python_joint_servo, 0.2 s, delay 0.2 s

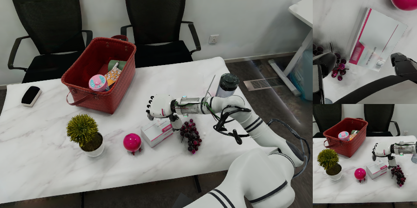R joints 10 -37 -90 103 91 -52 -52, 336 -206 106, 2 -15 -99, 100 1 2, 88, tips 47 31 151, 47 147 164, 17 89 88, 0 92 82, -18 95 79. Camera 117 220 849, 31 -53 -79, -86 -51 0
arm.servo_j([0.181, -0.645, -1.566, 1.800, 1.594, -0.911, -0.907])
arm.gripper.move(0.088)
arm.move_thumb(0.047, 0.031, 0.151)
arm.move_index(0.047, 0.147, 0.164)
arm.move_middle(0.017, 0.089, 0.088)
arm.move_ring(0.000, 0.092, 0.082)
arm.move_little(-0.018, 0.095, 0.079)

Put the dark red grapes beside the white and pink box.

arm.servo_j([0.231, -0.544, -1.523, 1.532, 1.952, -1.248, -1.520])
arm.gripper.move(0.093)
arm.move_thumb(0.047, 0.031, 0.152)
